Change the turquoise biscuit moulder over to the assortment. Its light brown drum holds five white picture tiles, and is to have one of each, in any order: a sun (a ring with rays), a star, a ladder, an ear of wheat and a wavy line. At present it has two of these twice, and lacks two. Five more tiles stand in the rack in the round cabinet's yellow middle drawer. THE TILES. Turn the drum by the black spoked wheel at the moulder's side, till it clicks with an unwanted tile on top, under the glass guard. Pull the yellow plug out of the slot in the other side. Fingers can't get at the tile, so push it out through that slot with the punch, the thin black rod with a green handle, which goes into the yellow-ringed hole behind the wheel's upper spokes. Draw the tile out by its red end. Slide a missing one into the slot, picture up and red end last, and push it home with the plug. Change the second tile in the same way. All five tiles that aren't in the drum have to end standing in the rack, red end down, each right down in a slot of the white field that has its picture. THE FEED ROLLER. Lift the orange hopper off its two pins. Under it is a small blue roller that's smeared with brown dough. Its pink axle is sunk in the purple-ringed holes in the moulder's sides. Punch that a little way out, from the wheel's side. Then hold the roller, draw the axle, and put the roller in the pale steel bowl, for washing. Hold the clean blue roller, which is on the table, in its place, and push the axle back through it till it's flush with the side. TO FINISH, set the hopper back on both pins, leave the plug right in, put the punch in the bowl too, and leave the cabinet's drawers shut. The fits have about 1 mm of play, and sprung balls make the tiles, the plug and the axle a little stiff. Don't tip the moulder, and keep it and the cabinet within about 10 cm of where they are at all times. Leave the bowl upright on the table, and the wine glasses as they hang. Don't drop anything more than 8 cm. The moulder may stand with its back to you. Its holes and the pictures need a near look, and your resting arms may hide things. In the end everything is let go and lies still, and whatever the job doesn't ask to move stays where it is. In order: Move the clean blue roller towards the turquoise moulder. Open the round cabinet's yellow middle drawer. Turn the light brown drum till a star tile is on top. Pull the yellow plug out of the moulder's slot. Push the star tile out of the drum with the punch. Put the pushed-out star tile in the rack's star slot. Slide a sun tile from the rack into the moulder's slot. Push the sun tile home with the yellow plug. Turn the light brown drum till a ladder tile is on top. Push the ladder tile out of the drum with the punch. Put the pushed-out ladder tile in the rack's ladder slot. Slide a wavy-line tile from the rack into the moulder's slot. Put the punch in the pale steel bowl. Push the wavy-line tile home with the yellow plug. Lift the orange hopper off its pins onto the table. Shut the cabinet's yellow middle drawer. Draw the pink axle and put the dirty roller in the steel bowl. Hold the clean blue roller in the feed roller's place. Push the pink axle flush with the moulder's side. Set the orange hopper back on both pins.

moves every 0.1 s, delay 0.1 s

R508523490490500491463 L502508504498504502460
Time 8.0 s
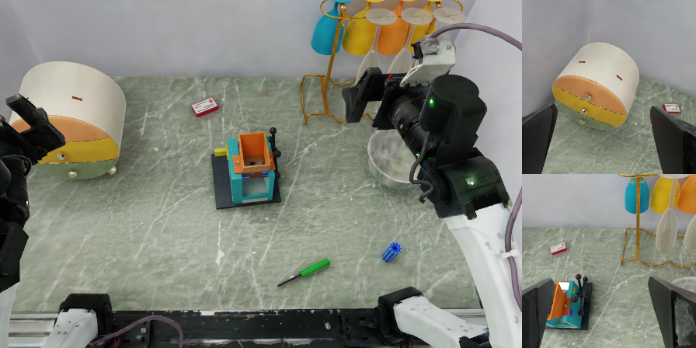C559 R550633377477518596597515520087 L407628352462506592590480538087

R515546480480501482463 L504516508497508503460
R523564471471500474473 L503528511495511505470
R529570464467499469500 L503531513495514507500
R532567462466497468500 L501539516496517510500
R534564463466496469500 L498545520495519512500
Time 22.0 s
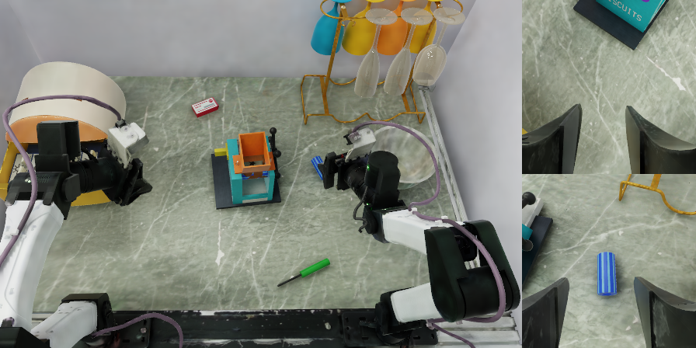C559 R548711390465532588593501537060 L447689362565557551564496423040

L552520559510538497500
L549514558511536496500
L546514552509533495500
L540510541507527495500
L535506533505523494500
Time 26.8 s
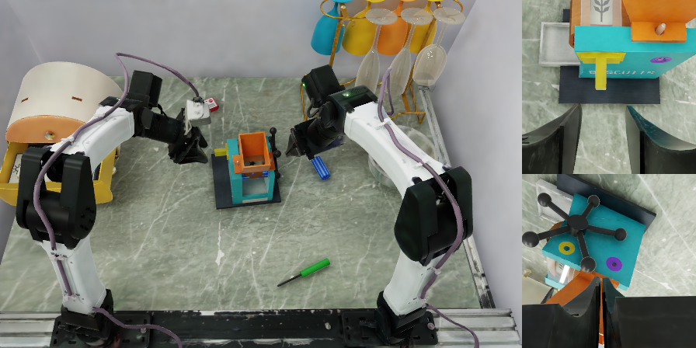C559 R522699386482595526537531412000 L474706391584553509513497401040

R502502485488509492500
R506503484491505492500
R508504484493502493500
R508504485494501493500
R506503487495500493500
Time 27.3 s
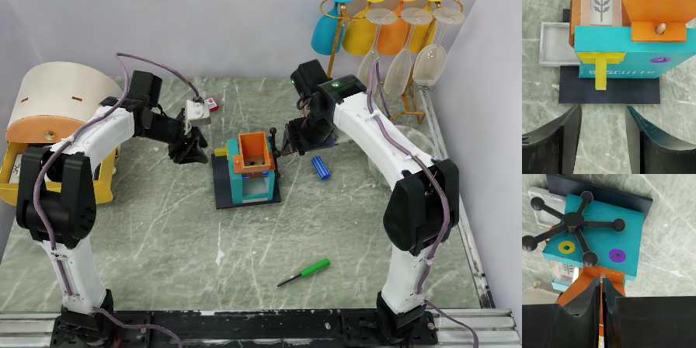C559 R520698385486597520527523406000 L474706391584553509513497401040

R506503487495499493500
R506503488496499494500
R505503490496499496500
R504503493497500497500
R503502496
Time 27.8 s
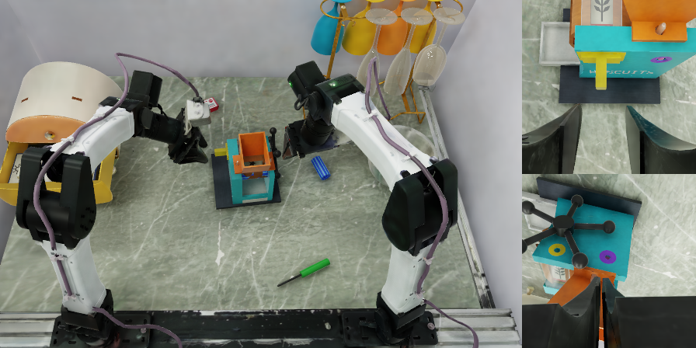C559 R522699383490598517528519406000 L474706391584553509513497401040

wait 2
R498500501
R498499501
R498499501
R499500501
hold
R494506506503500502500
R489512511505500503500
R488519510505499504500
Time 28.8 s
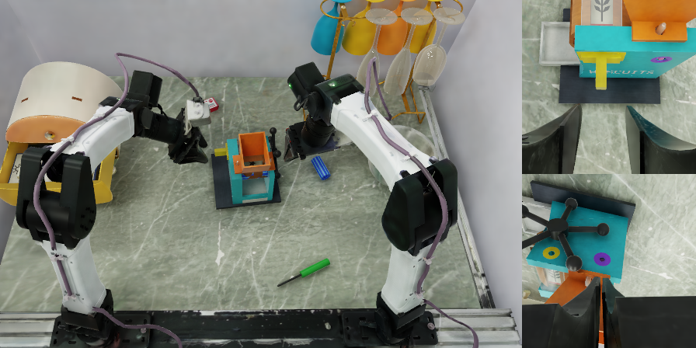C559 R522699382491598516528518406000 L474706391584553509513497401040

R489526506504499503500
R493524506
R493517508501500501500
R494507515
R496502518
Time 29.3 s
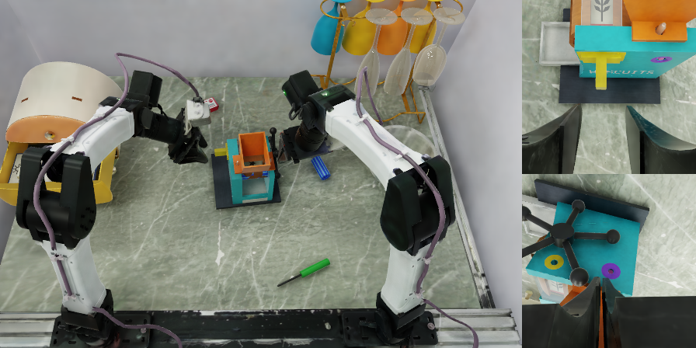C559 R519705385489598519529521407000 L474706391584553509513497401040

R495495524
R497490526
R497491531
R497494534503499501500
R499500536503500501500
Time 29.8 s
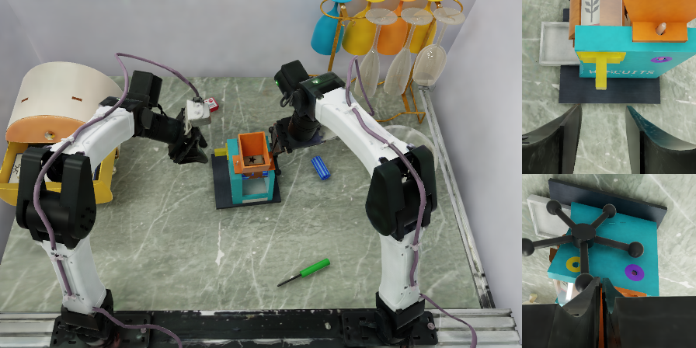C559 R516705391490598517529519406000 L474706391584553509513497401040

R500503536504500501500
R502504526503500501500
R504501517
R505499509
R504497507
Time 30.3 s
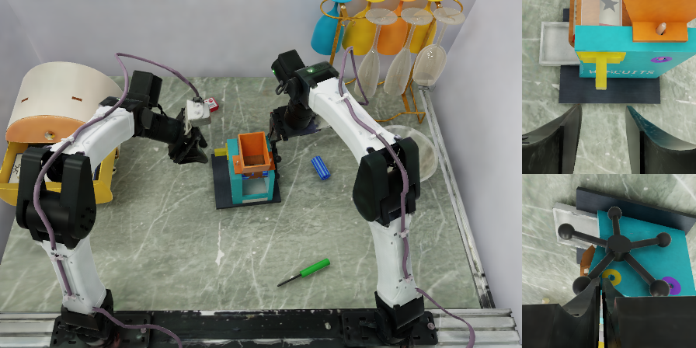C559 R514707400490598519528520406000 L474706391584553509513497401040

R504497507
R504497506
R504497506
R503498505
R501498502
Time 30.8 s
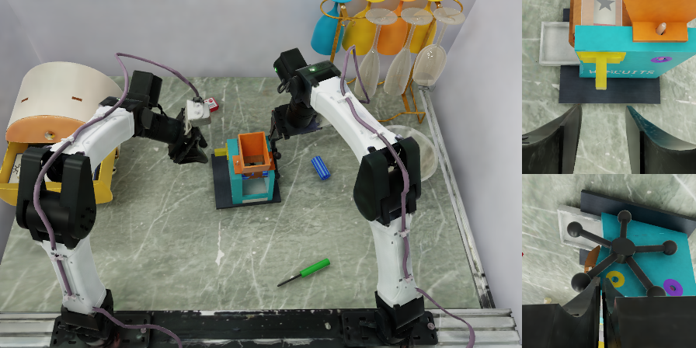C559 R515706401490598520528522407000 L474706391584553509513497401040

hold
R498499499
R498499499
R498499499
R499499499
R499499499
hold
R499499499
hold
R509489497 L507504504503500500500
R518479494500499499500 L515507508505499499500
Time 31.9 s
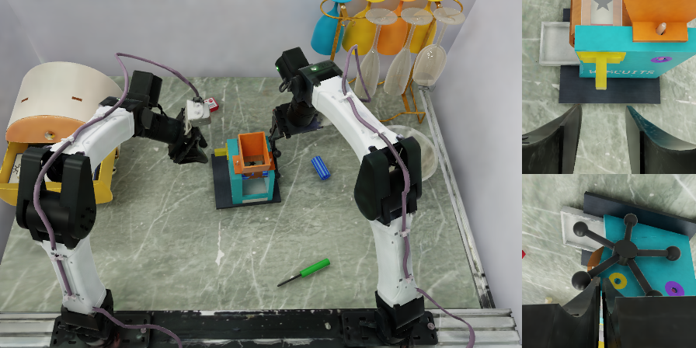C559 R516706402490597520529522407000 L474706391584553509513497401040

R520478492 L520508507504499499500
R521479489500499500500 L523506506
R519484484500498501500 L523502505
R517490478499497502500 L521500505501499500500
R523501466496495501500 L515500504
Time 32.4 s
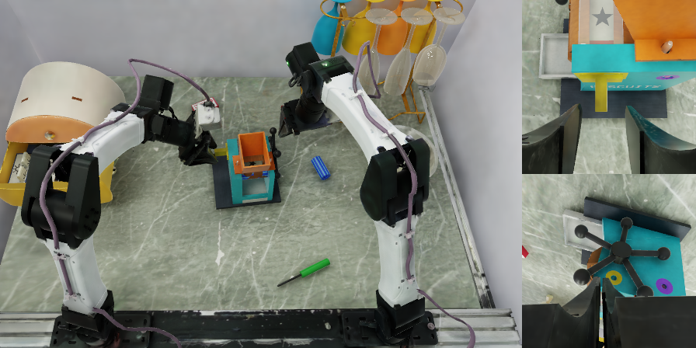C559 R521703401489597520529522407000 L480709392585552511512500401040

R528509459495494502500 L509500503
R537515448494493502500 L505498504
R542517441493492504500 L503496505
R541518436493492504534 L503496504
R538520434493493505534 L503496504
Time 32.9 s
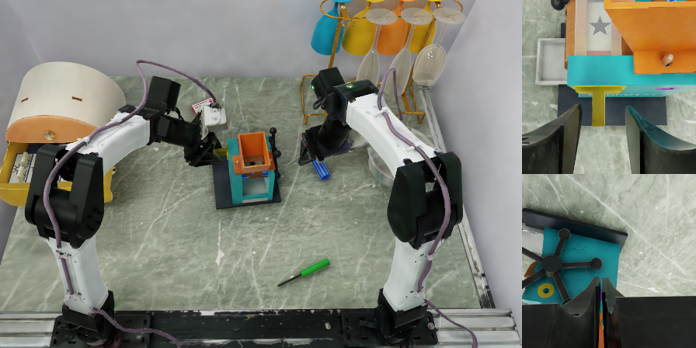C559 R533708382487599509534513407002 L482710391584553510512500401040

R527525430493493505529 L503496504
R518528426492493506500 L503497503
R505529423491493506500 L503497502
R496529423491494506500 L502497502
R491528428491495505500 L501497502
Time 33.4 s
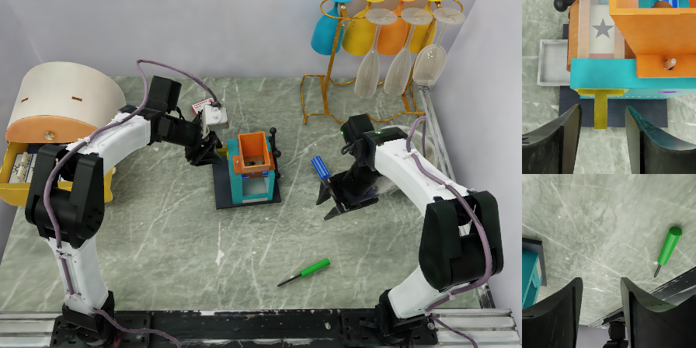C559 R543717355482598497540505408034 L483710392584553511513500401040

R489527432491495505500 L500497502
R490521445492496504500 L500497502
R493518456493499503500 L500498501
R496511472495501502500
R498508482496502501500
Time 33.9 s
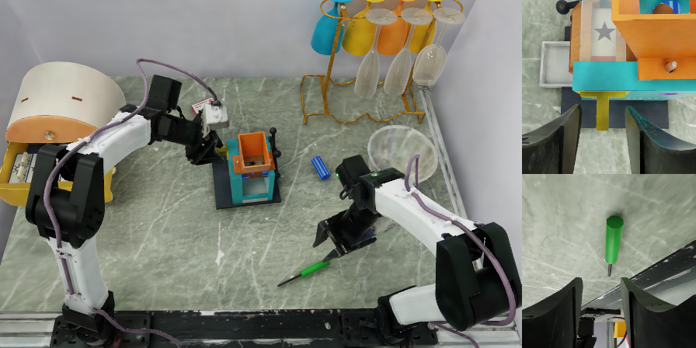C559 R541725335478597489547501412034 L483709392584553511513500401040

R499505488496502500500
R500505489496502500500
R501506488496502499500
R501506488496501499500
R501505489496501499500
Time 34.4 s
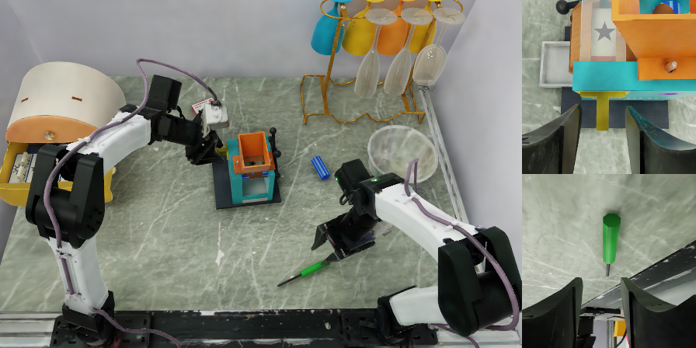C559 R540726333477597489546501411034 L483709392584553511513500401040

R500502493
R500500496
R501500497
R501500497
R501500497
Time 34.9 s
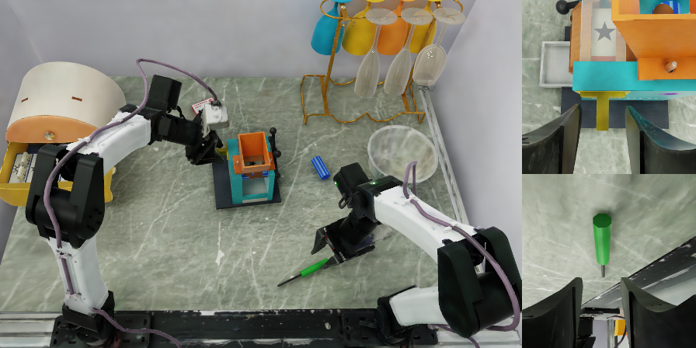C559 R540727332477597488545499411034 L483709392584553511513500401040

R501500498
R501500498
hold
hold
hold
hold
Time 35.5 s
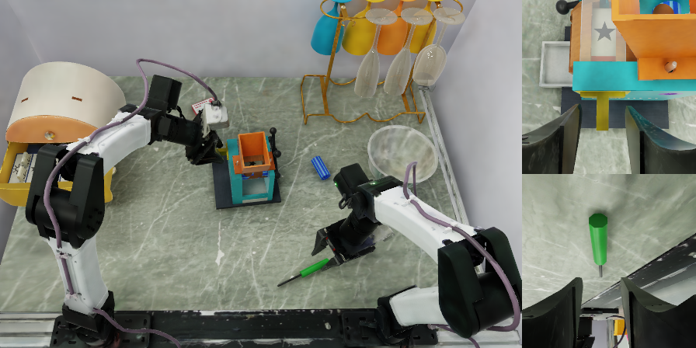C559 R540727331477596487545498411034 L483709392584553511513500401040

hold
R498510505502501501500 L500500500499500500460
R495520509503503502500 L500500500499500500460
R495527508503503502500 L500500500499500500474
R493529508502503501500 L500500500500500500491
R493525507502502501500 L500500500500500500491
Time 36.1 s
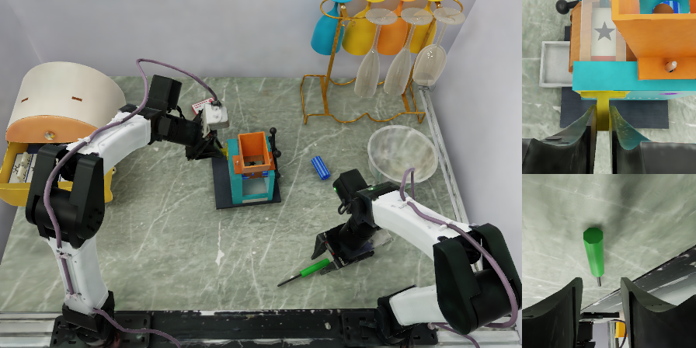C559 R540732330477596486544497410034 L483709392584553511513500401010

R493522505501501501500 L500500500500500500491
R495514505
R496509506
R496504507
R497503506
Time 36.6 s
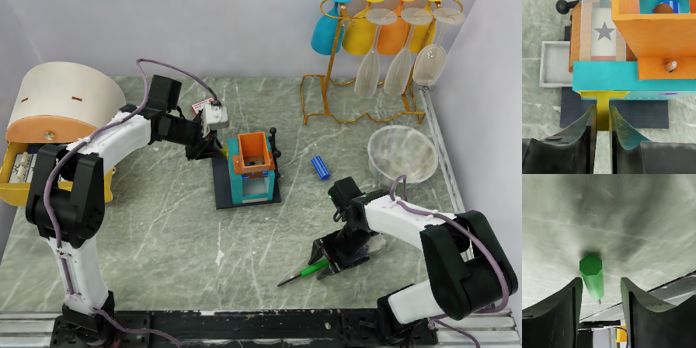C559 R539738329477596485543497410034 L483709392584553511513500401010

R497503505
R498503504
R498502503
R499502502
hold
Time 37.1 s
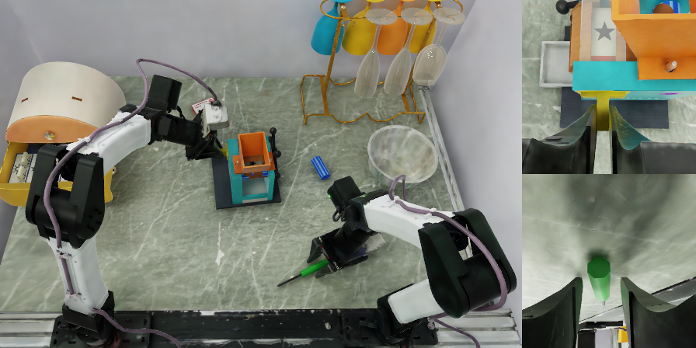C559 R539738331476596487543498410034 L483709392584553511513500401010

hold
hold
hold
hold
R500499500500500500466 L494501499
R500500499500500500466 L487502498499500501491
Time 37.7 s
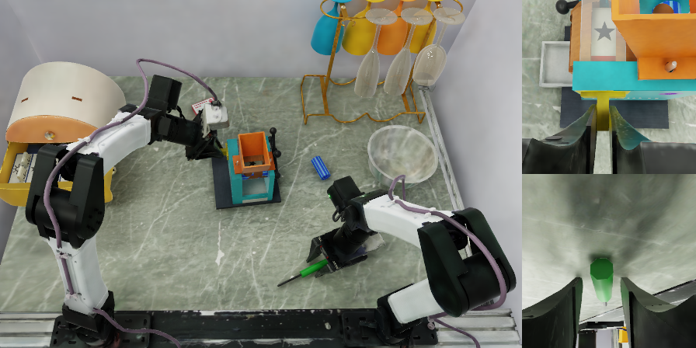C559 R539738331476596487543499410029 L483709392584553511513500401010

R500500499500500500478 L481502497
R500500500500500500486 L478502494
R500499500500500500486 L471503494498499501491
R500499500500500500486 L468503495498497502491
L462510493496487508491
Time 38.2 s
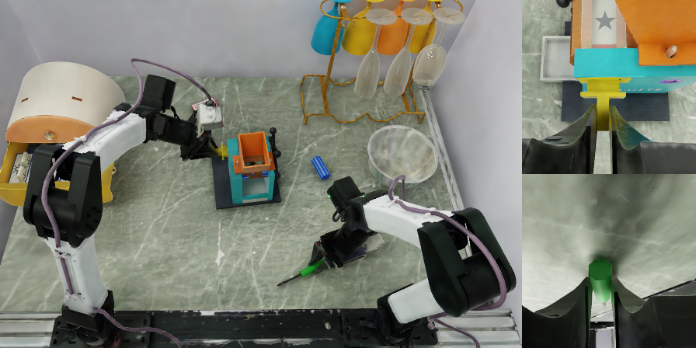C559 R539738331476596487543498410015 L480709392585552510512500401010

L456516492494477514491
L451521488493465517491
L451518490495458516491
L461522493498455513491
L471527497501454509491
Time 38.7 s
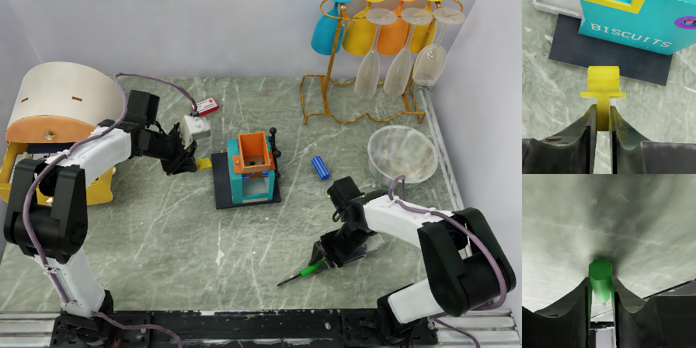C559 R539738331476596487543498410016 L466717386570567526539495408010

L484533499502462506491
L495535497503471503491
L499531499503482502491
L498529499503490501491
L497520502503494500491
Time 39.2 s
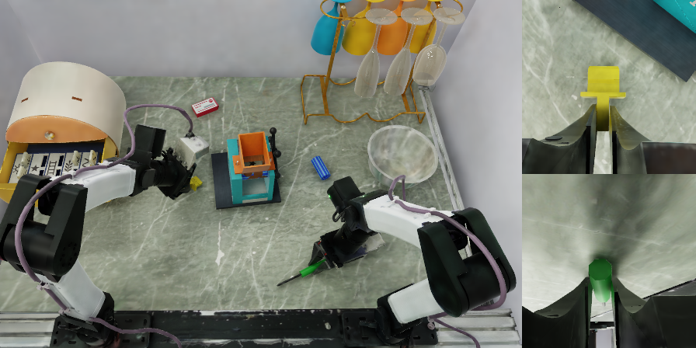C559 R539738331476596487543498410016 L461731381551574544568497426010

L497514502502496500491
L498507501502497500491
L498503502502497500491
L498503501502497500491
L498504500501497500491
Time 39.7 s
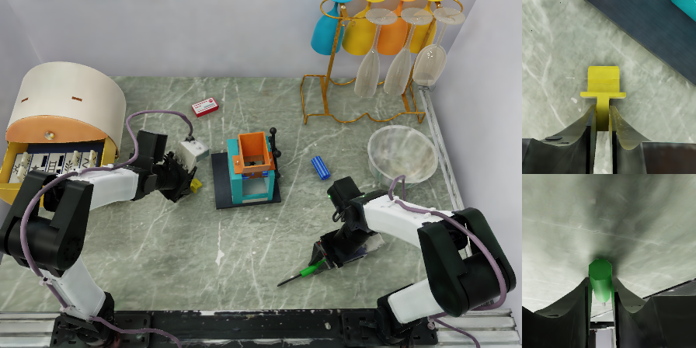C559 R539738331476596487543498410016 L461734382550574546570498428010

L498504499
L499503498
L500502499
R499500502
hold
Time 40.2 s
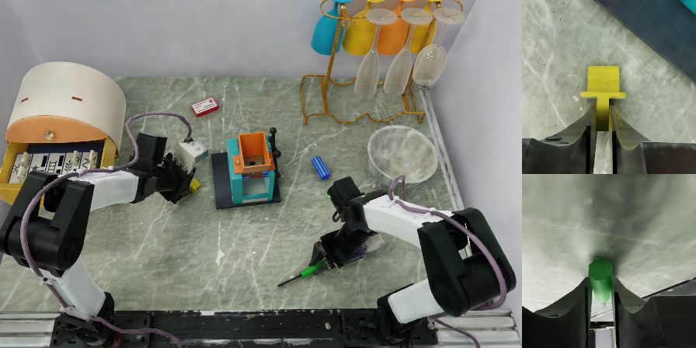C559 R539738330476596486543498410016 L460735382548573548571499430010

hold
hold
hold
R500500502
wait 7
R502487497498500499490 L499501499500500500523
R504475491496500498490 L500500499500500500523
R503465495497500498490 L498493494498501500521
R503461499498500499490 L496484490497501501500
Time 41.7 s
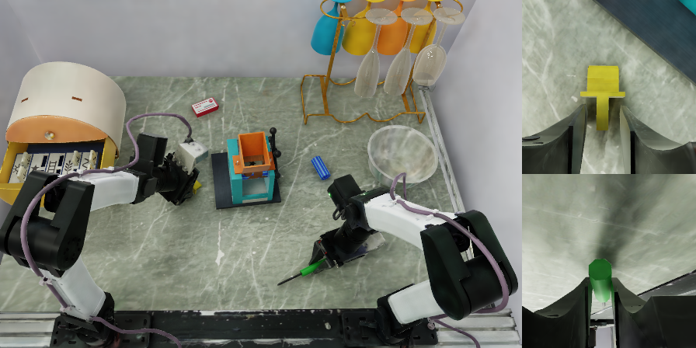C559 R538735331476596487543498410016 L460735381548573548571499430030

R506467512498502499490 L499472491497506499500
R511473525497503499490 L504458495500510497500
R515473544496506499490 L514451505504520491500
R518473557495507499490 L523450511507528487500
R518472565496508500490 L529449514509536482500
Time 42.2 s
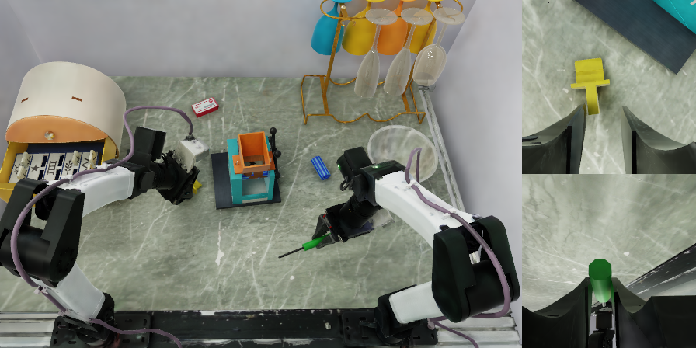C559 R540721343474596491537502407016 L462728379554574541564495423031

R519473568497508500490 L532449515510541478500
R519479568496508501490 L532452518511540476500
R518484570496508501490 L530453518513538475500
R518493569495508501490 L524460515512529479520
R518498568495508501490 L519465514510522482520
